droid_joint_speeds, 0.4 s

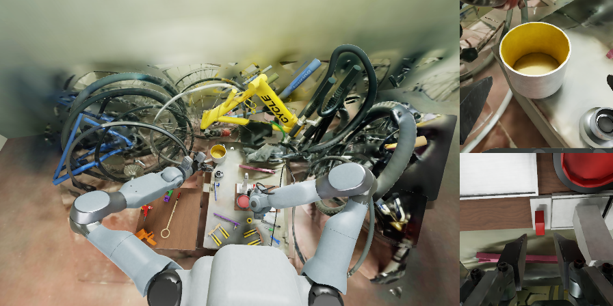R joints -132 -71 72 120 -21 -21 -51, 432 -73 70, 47 0 -88, 0 100 0, 27. L joints 143 32 -74 -98 -89 -3 0, 595 174 107, 64 -51 -58, -63 -78 -1, 101. Camera 79 34 1187, 46 3 -89, 5 -100 -1

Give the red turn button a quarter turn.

[-0.01, 0.01, 0.01, 0.00, -0.01, 0.00, 0.00, 0.73, 0.04, 0.01, -0.03, 0.00, -0.09, -0.01, -0.13, 0.00]
